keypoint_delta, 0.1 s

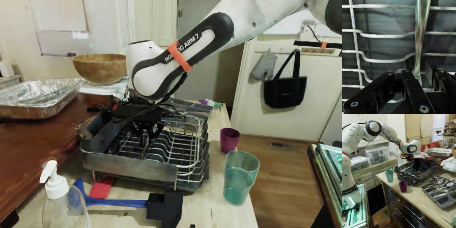R -77 396 570, 3 100 0, -99 3 15, 23. Camera 465, 1 44 90, 100 -3 0

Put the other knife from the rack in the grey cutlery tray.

R501504500490500500499498498
